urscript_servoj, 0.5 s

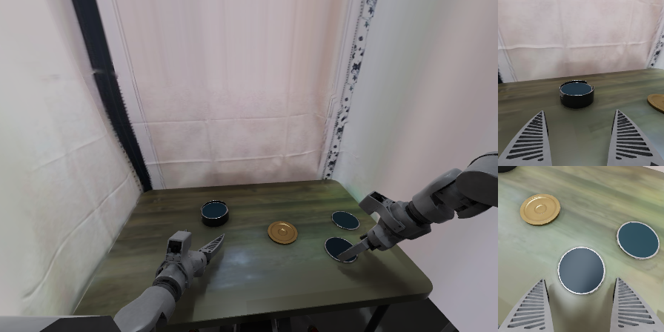R joints -88 -73 3 -122 61 -72 16, 204 -316 45, 35 24 -91, 57 -82 0, 119. L joints 123 4 4 -133 0 22 -3, 245 168 61, 94 -14 -32, -15 -99 0, 119. Base. Camera -240 26 582, 88 -1 -47, -1 -100 0
servoj([-1.5381, -1.2817, 0.0584, -2.1261, 1.0582, -1.2626, 0.2827]) # right
rq_move(2) # right
servoj([2.1437, 0.0695, 0.0621, -2.3129, 0.0065, 0.3913, -0.0596]) # left
rq_move(3) # left
set_base([0.000, 0.000, 0.0000])

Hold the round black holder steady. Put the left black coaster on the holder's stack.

set_base([0.023, 0.009, -0.0124])
